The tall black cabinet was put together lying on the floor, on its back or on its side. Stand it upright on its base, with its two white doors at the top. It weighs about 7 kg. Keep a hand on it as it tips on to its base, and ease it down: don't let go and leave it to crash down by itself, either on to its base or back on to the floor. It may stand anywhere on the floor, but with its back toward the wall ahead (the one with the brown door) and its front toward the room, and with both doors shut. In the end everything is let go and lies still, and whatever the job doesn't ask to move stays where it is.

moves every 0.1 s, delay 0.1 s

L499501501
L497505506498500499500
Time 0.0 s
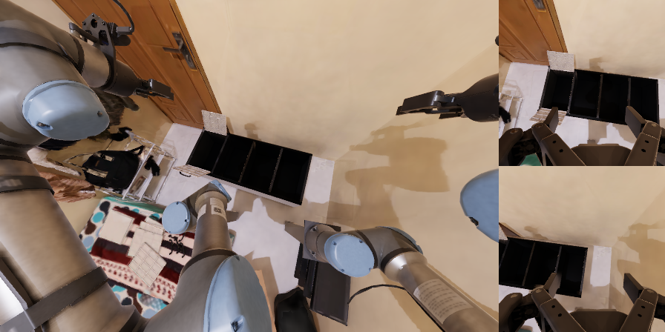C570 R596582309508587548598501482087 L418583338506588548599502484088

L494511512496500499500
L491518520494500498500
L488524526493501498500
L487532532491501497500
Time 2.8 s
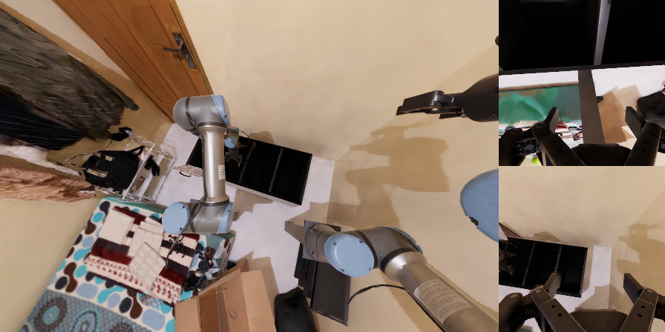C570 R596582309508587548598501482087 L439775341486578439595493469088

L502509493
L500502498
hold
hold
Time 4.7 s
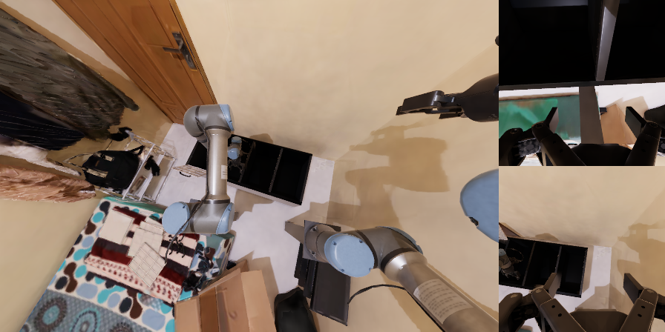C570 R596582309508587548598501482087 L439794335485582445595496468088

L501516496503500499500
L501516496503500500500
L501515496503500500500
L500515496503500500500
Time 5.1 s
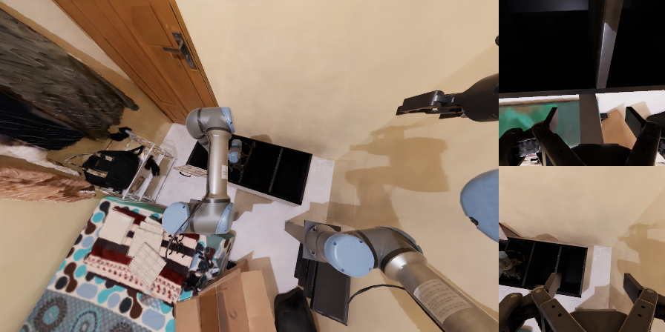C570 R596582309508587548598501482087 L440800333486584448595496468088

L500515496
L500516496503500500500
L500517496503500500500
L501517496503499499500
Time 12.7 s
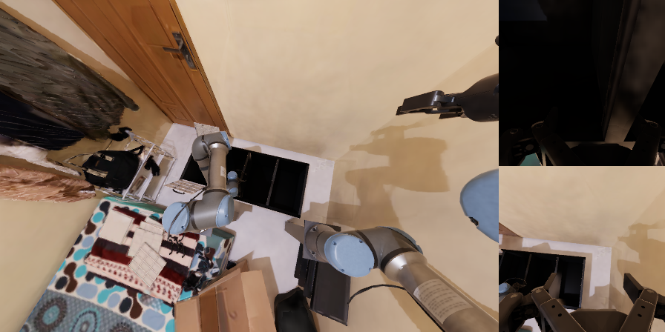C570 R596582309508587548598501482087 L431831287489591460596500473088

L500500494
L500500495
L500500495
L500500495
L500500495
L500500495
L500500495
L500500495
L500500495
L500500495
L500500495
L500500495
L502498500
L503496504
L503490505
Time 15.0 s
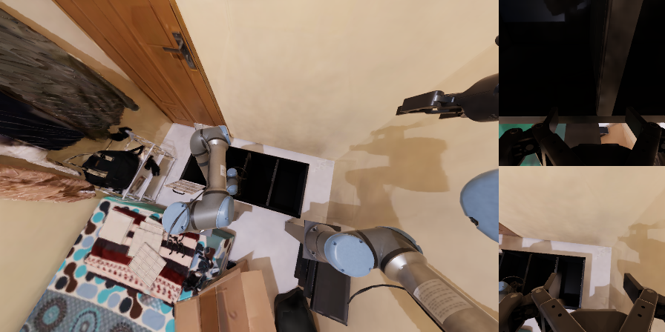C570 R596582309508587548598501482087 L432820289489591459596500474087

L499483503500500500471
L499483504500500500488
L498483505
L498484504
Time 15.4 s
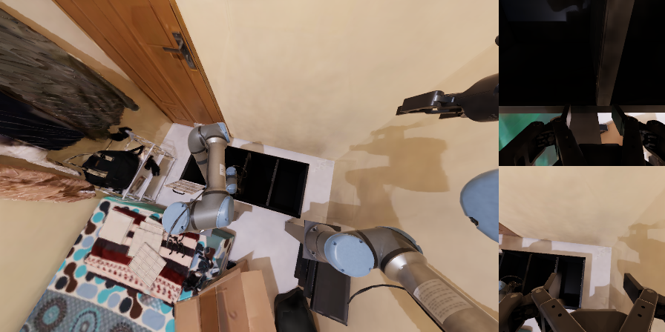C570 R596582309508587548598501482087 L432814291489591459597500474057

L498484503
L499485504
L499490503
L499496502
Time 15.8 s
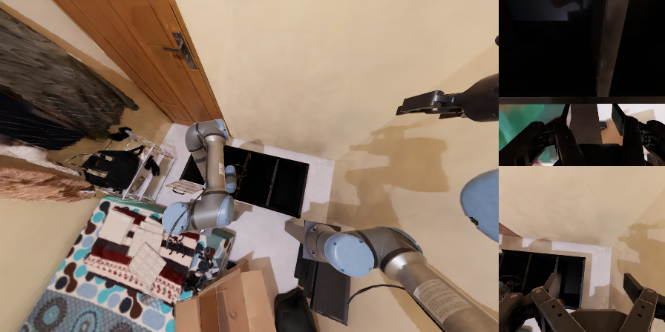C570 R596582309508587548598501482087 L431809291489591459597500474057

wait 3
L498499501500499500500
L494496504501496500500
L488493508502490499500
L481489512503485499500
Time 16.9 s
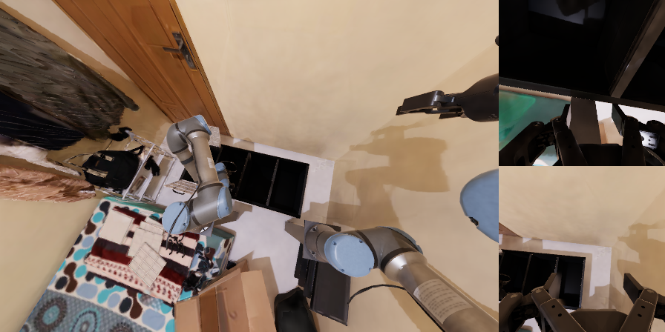C570 R596582309508587548598501482087 L418802297504592462600499507057

L450476508505468500500
L446476504505466501500
L444474498506466501500
L444474492506465502500
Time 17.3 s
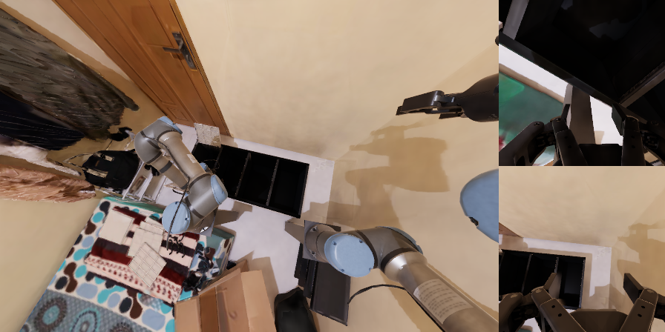C570 R596582309508587548598501482087 L402794299516594471591498542057

L444474487505466501500
L446475483505466502500
L450475479505468502500
L456477476504470502500
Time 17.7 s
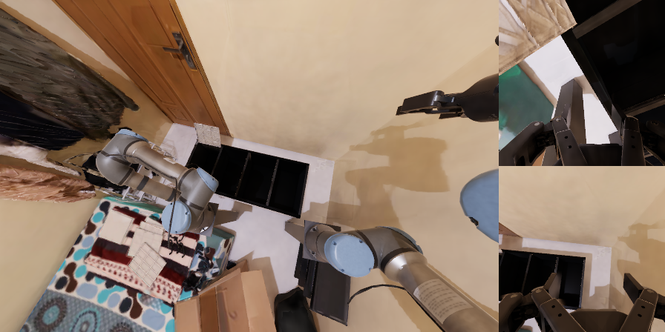C570 R596582309508587548598501482087 L380784293523597488561495579057

L461479476503474502500
L467482477503477502500
L474485479503481502500
L480489484502486502500
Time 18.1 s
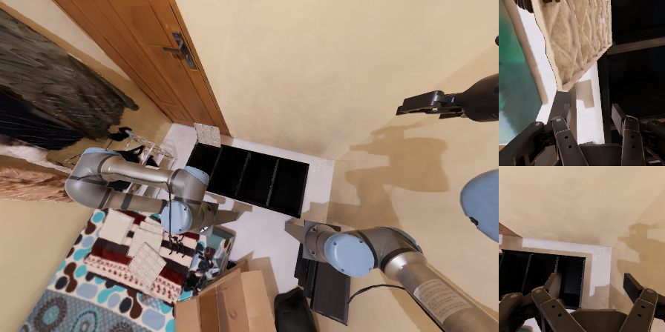C570 R596582309508587548598501482087 L369778285523597497537493592057

L488493490501492501500
L495496496500496501500
L499499499
hold
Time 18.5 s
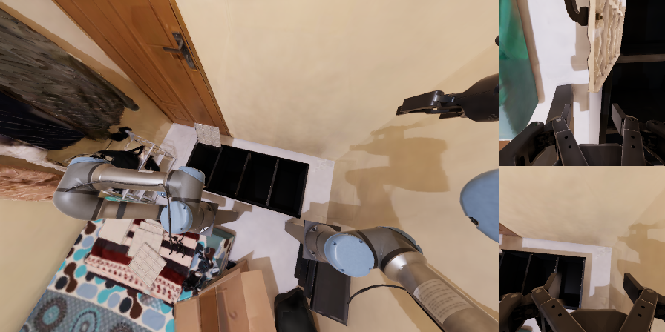C570 R596582309508587548598501482087 L365775281522598501527493596057

hold
hold
L494502502
L489504503
L484505504
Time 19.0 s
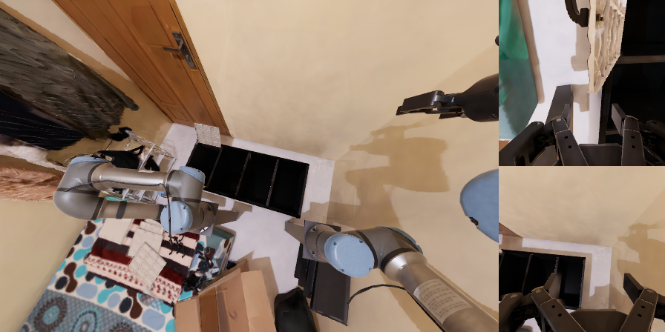C570 R596582309508587548598501482087 L364776282522598501527493596057

L484504505501500501500
L483504505
L485504505
L484503506500500502494
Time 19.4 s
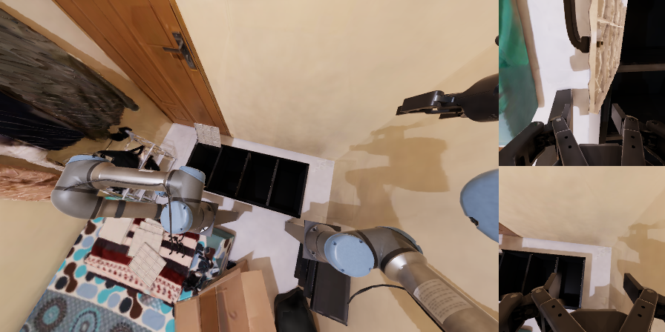C570 R596582309508587548598501482087 L358778283521598502527493596057

L485501507501500503494
L484500508501499504494
L484501508501499504500
L484501507501499504500
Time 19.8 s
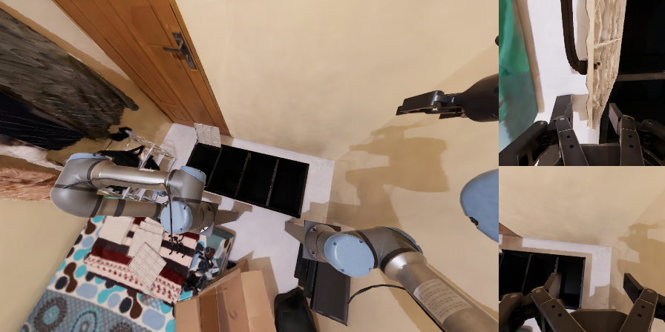C570 R596582309508587548598501482087 L353778286517598502527493596051

L488499509501500504500
L492496512501500505500
L497494515500500506491
L500493515500500506491
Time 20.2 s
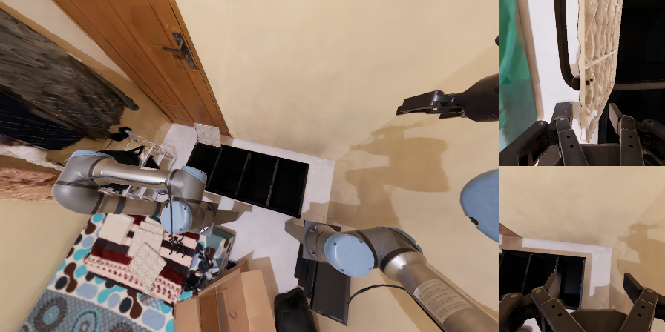C570 R596582309508587548598501482087 L349778290511599503527494596050

L502495510500500504491
L503495509499500502489
L504495511498500502489
L505494515498500502491
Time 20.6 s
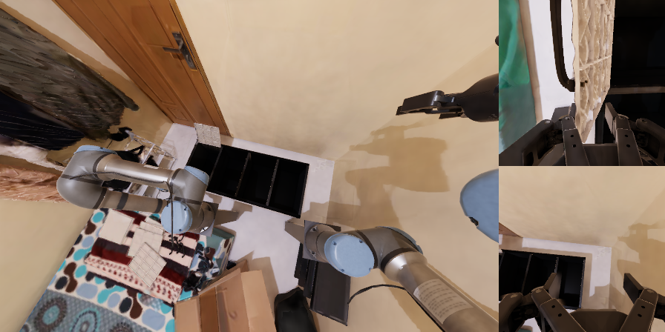C570 R596582309508587548598501482087 L350776293508600503527495596036

L504494515498500503500
L503493515498500503500
L503493515498500503500
L503494515498500503493
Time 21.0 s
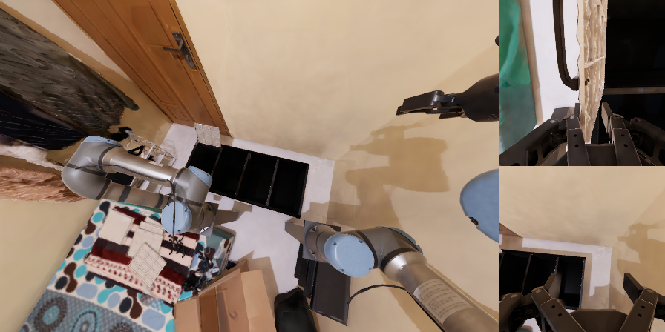C570 R596582309508587548598501482087 L352774299504600499528499596031

L504496515497500502493
L504497516496500503493
L503497516496500503500
L503497516497500503500
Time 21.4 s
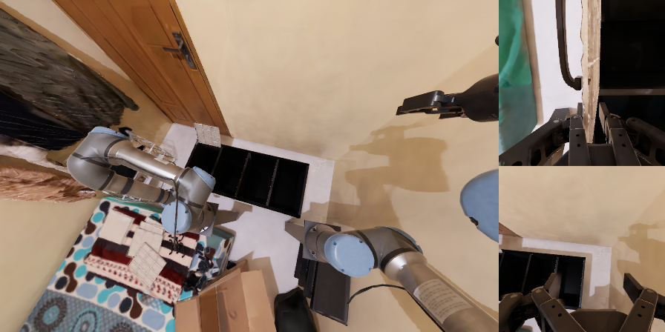C570 R596582309508587548598501482087 L353773304501600496527504596024

L503496516497500502500
L503497514497500502500
L503498514496500502500
L503500514496500502500
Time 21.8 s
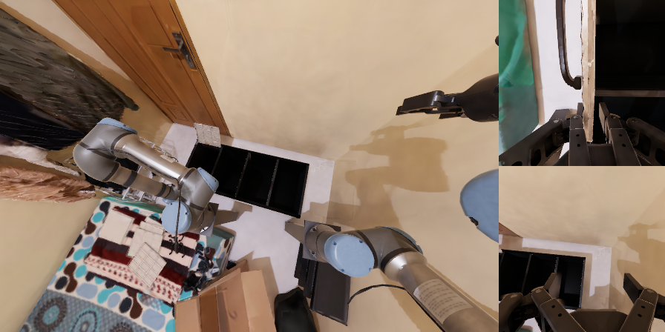C570 R596582309508587548598501482087 L355772309498600492527509596024

L503500516495500502500
L503500516495500502500
L503500516495500502500
L504500516496500501500
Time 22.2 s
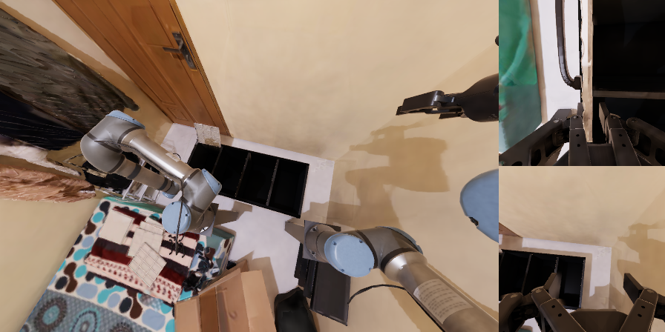C570 R596582309508587548598501482087 L356772315496599485527516595024

L503500514496500501500
L503501514496500501500
L503503514496500502500
L504504516496500502500
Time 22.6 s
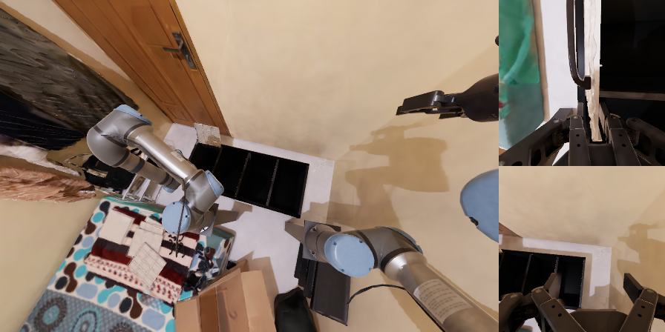C570 R596582309508587548598501482087 L358773320495598480527521594024

L504504516495500502500
L504504515495500501500
L504504515495500501500
L503504515495500501500
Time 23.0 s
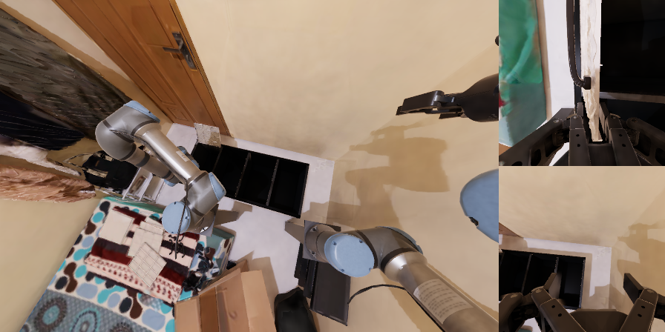C570 R596582309508587548598501482087 L359774325493596474526527593024

L503503513496500501500
L503505512496500501506
L504507512496500501506
L504509514495500502506
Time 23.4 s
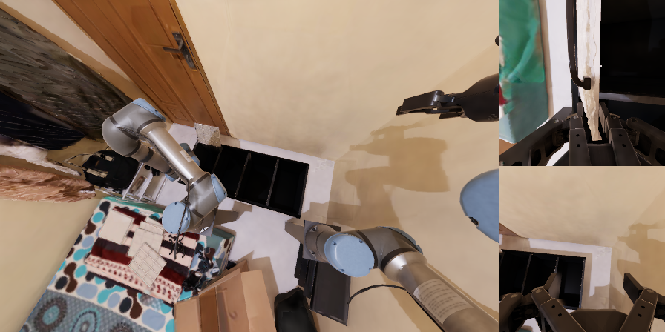C570 R596582309508587548598501482087 L360776330492595469526532591027

L504508513495500502500
L504508513495500502500
L504508512495500501500
L505509513495500501500
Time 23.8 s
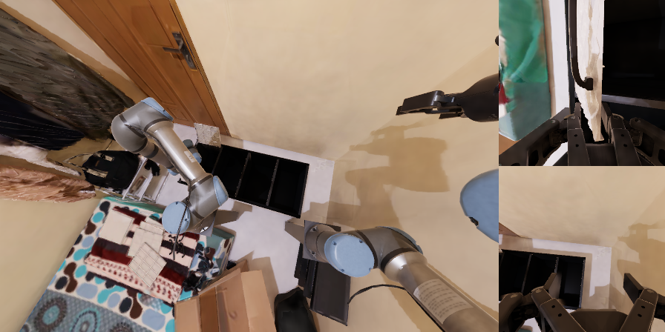C570 R596582309508587548598501482087 L361779335489592463525538589030

L504507510496500501500
L504508510496500501500
L503509509495500501500
L503512511494500501500
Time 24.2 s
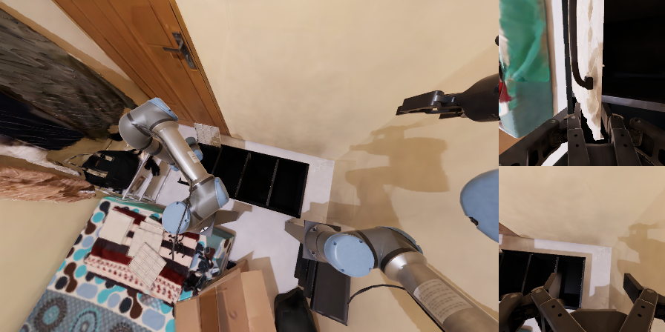C570 R596582309508587548598501482087 L363781339488590459525543587030

L503512511495500502500
L504512511495500502500
L504511511495500502500
L504511511495500501500
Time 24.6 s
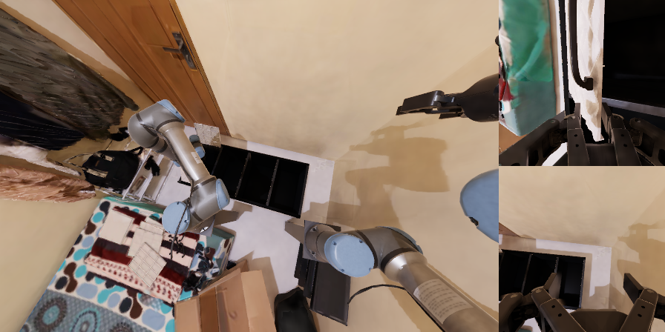C570 R596582309508587548598501482087 L364786343486587453524549584030

L503509508496500501500
L503510507496500501509
L502511506496500501509
L502514508496500501508
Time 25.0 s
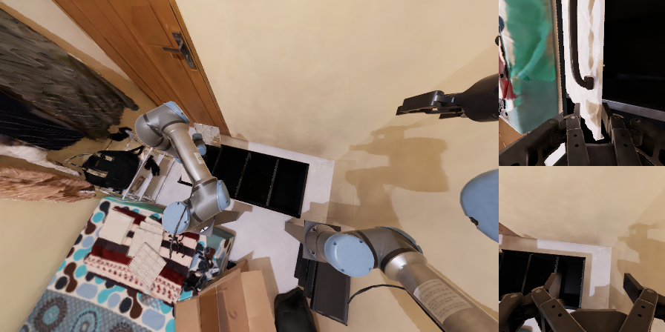C570 R596582309508587548598501482087 L365789346485584448523554581035

L503514508496500501500
L503514508495500501500
L503513508495500501500
L502514508495500501500
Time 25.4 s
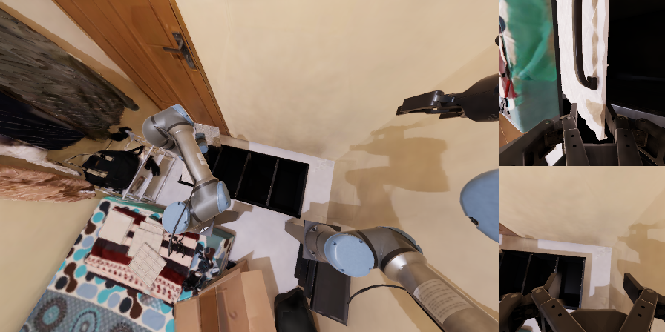C570 R596582309508587548598501482087 L366795349484581443522559577039

L502511506497500501500
L502511505497500501505
L502512504497500501505
L502515505496500501505
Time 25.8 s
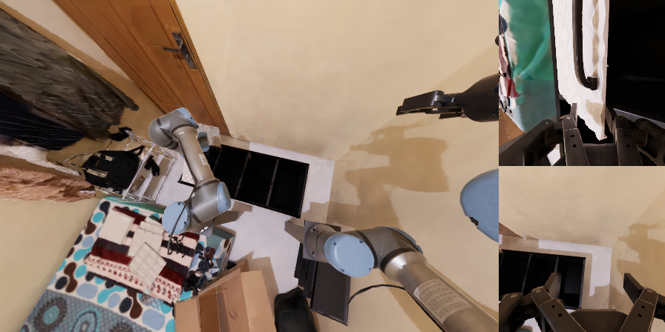C570 R596582309508587548598501482087 L366799352483578440521563575044

L502516505496500501500
L502515505496500501500
L502516505496500501500
L502515505496500501500
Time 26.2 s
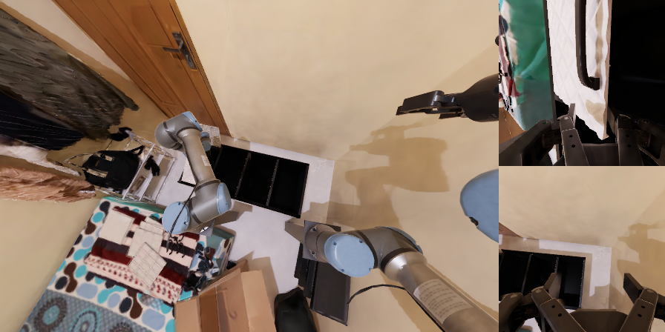C570 R596582309508587548598501482087 L367804353482575436520566572044

L502511504
L502511503498500501505
L501513501498500500505
L501517502
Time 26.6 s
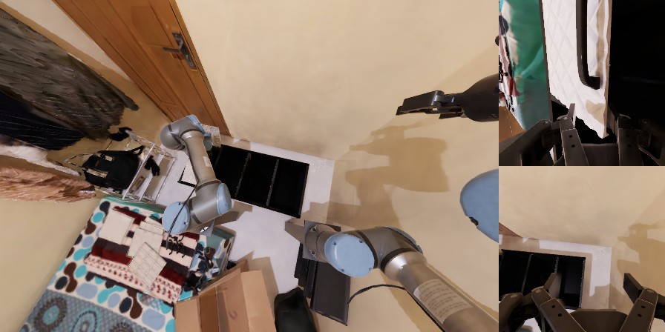C570 R596582309508587548598501482087 L367808355481573434520569570047

L501516502498500500500
L501516502497500501500
L501517502497500501500
L501517502
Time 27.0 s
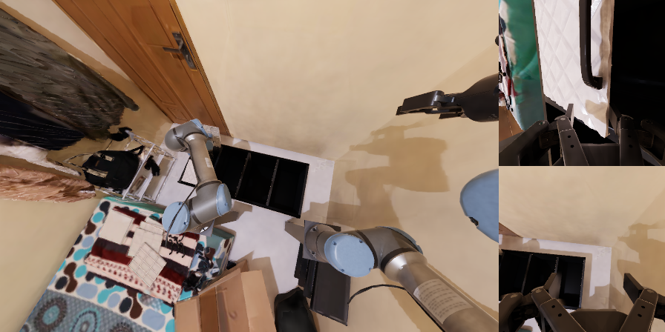C570 R596582309508587548598501482087 L368814356481571432519571568049

L501512501499500500500
L501511500498500500500
L501513500
L501517500498500501500
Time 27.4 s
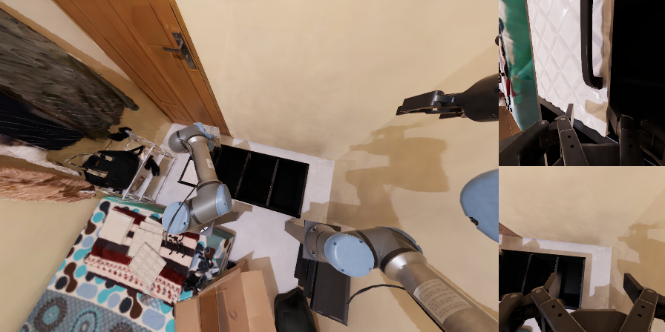C570 R596582309508587548598501482087 L368820356481569430519572566049

L501517500
L502508505500500500506
L503500510502500499506
L505494515504500499505
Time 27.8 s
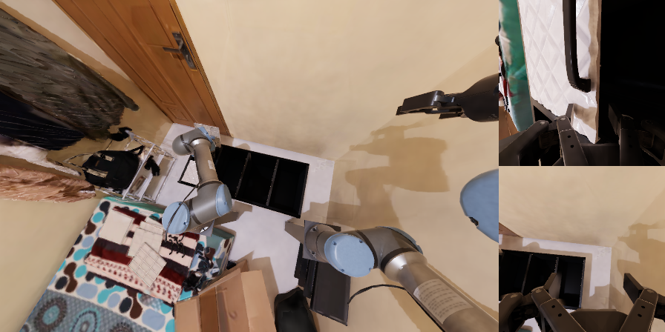C570 R596582309508587548598501482087 L368823357480569430519573566052

L504493517505500499500
L503495512503500499500
L502492510502501498500
L501489510503502498500
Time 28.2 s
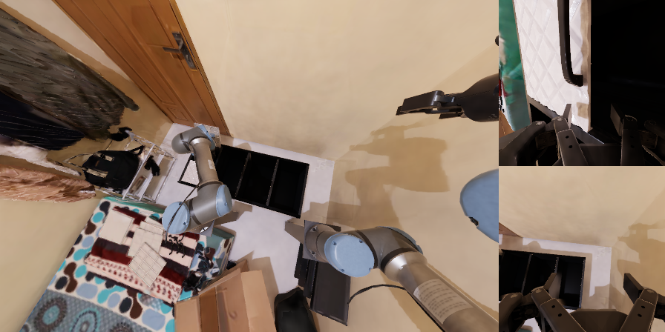C570 R596582309508587548598501482087 L370822362481572433520569569055

L501486511504503497500
L501486512504503497500
L501486512504503496500
L502486512504503496500
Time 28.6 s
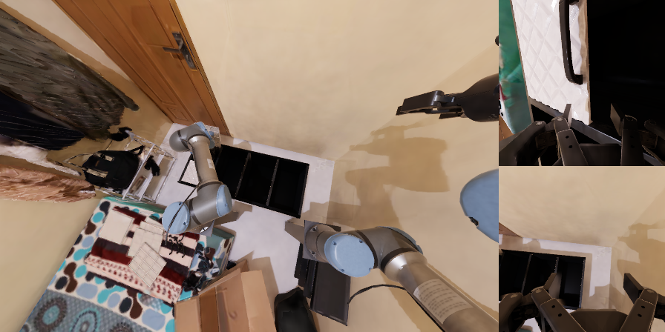C570 R596582309508587548598501482087 L370817365482575437524566571055

L501486511504503496500
L500489508503502498500
L499488507502502498500
L497486506502502497500
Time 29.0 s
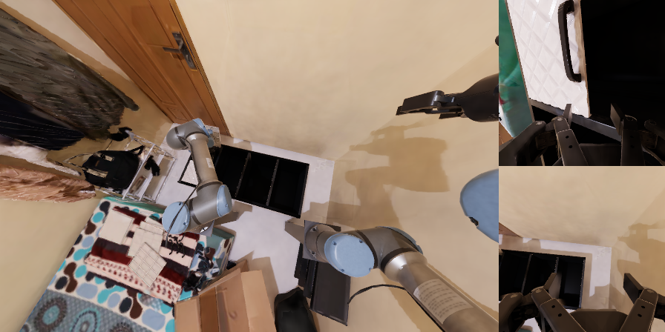C570 R596582309508587548598501482087 L371813368483579441529562573055

L497483507502503496500
L496483506502504496500
L496484506502504497500
L496484506502504497500
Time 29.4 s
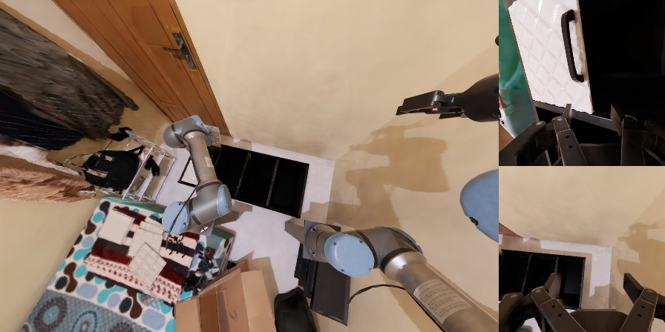C570 R596582309508587548598501482087 L370808370484580443535559573055

L496484506503503497500
L496483506502504496500
L497489504502502497500
L498494503
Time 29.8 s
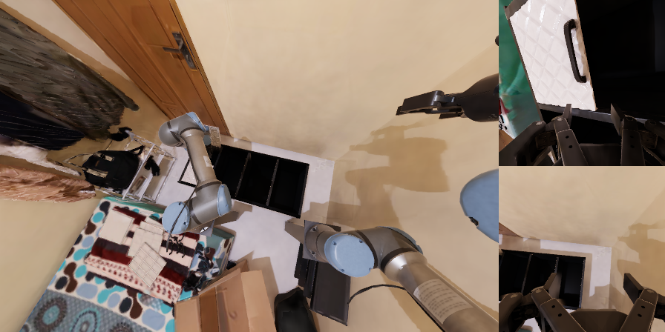C570 R596582309508587548598501482087 L368802372485583446541555572055

hold
L499498501
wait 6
L499501500
L498502501500502498500
L495504503501504496500
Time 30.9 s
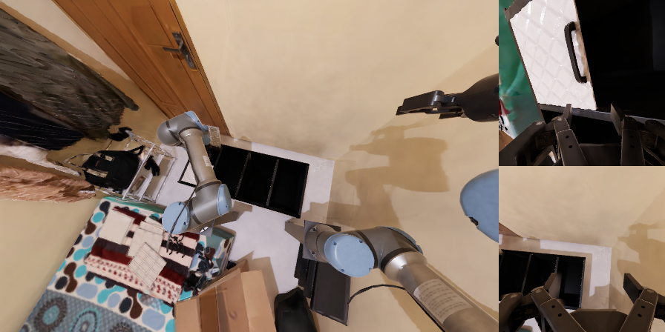C570 R596582309508587548598501482087 L368802373485583446541554573055

L493506504502506493500
L490508505503507491500
L488509506504509489500
L485511507506511488500
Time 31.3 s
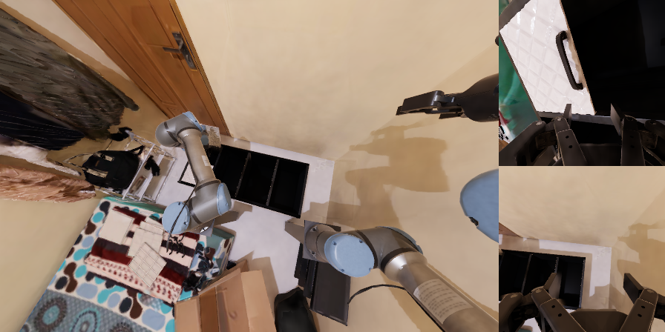C570 R596582309508587548598501482087 L364804375490586451553547571055

L483511508507512488500
L480511509508514487500
L478511510508516487500
L475511511510518486500
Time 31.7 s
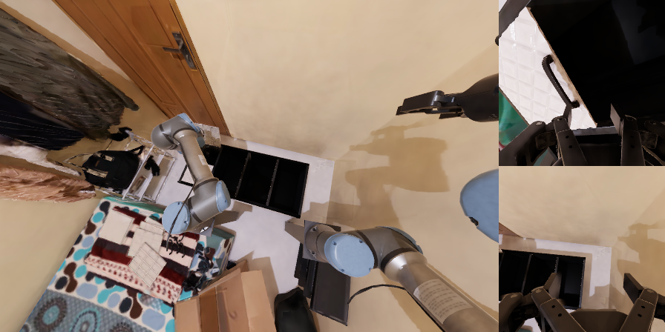C570 R596582309508587548598501482087 L358807378495591459568532565055

L474511512511519487500
L472510511512520488500
L470509512512521490500
L469507511513522491500
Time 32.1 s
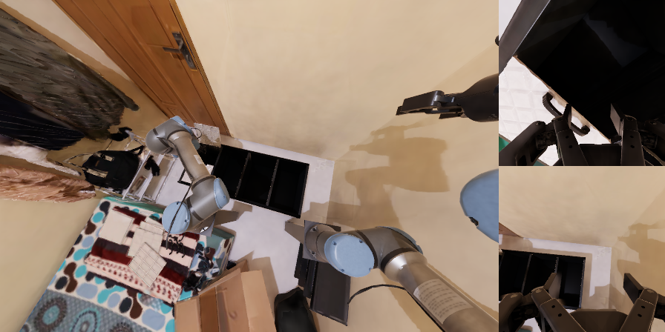C570 R596582309508587548598501482087 L348810383502596473586512550055

L468506511513522492500
L468505509514522494500
L467504509513522496500
L468503508513522497500
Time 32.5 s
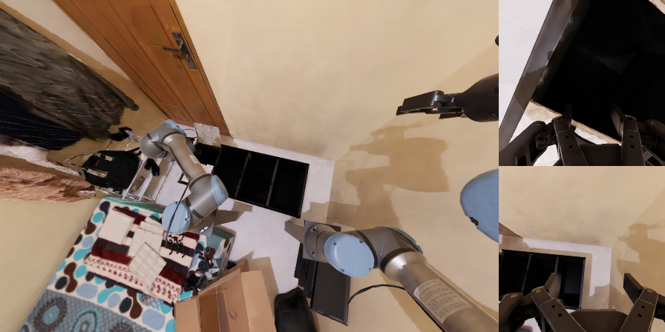C570 R596582309508587548598501482087 L335811388506599491598496521055

L468502507513522498500
L470501506512521500500
L471500504511519501500
L474500503510517502500
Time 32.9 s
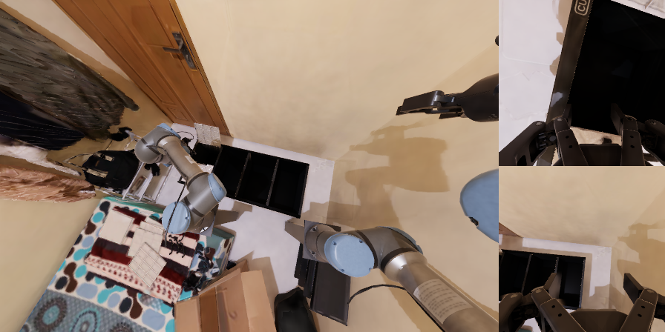C570 R596582309508587548598501482087 L324811390506600504600494497055

L477500502509515502500
L481500502508513502500
L485500501506511502500
L488500500504508501500
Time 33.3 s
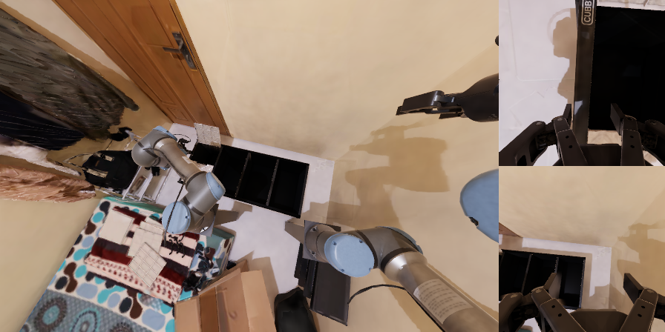C570 R596582309508587548598501482087 L316810391505599514598498478055

L494501500502505501500
L498502499
L501503499
L502503498
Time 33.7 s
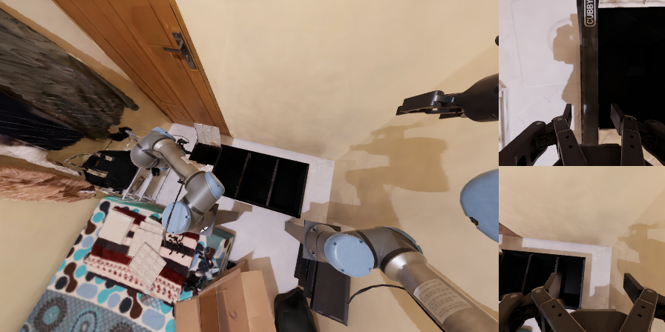C570 R596582309508587548598501482087 L313810392505599517596500473055

L502502499
L501501499
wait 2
L501507500
L501512501
